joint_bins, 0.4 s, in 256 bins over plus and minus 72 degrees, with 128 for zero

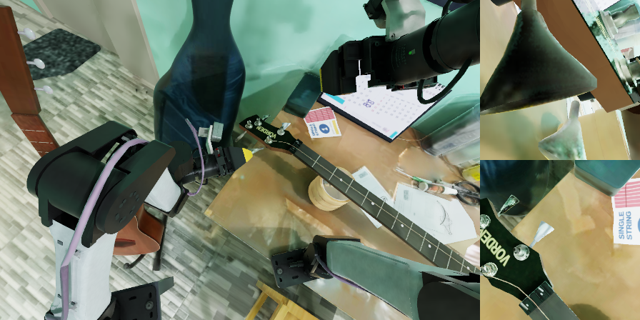R joints -13 76 98 -82 -7 -11, 277 -277 309, 50 0 -87, -1 -100 0, 94. L joints -36 131 40 88 46 -69, 281 -123 56, 13 -99 -4, -31 -8 95, 20. Camera 60 -3 564, 38 -18 -91, -21 -97 10

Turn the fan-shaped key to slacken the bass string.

128 128 128 128 128 128 255 128 128 128 128 128 204 54
